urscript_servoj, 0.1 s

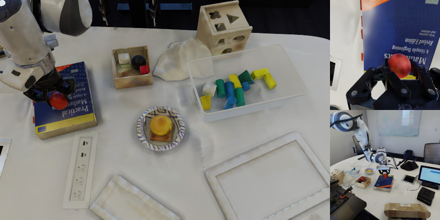R joints -20 52 2 -103 -12 159 -30, 611 -194 83, 5 -7 -100, -35 93 -8, 49. Camera 986 145 749, -46 -1 -89, -1 100 -1
servoj([-0.3450, 0.9010, 0.0331, -1.8003, -0.2121, 2.7678, -0.5176])
rq_move(111)

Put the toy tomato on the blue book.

servoj([-0.3495, 0.9253, 0.0438, -1.7658, -0.2160, 2.7331, -0.5432])
rq_move(226)
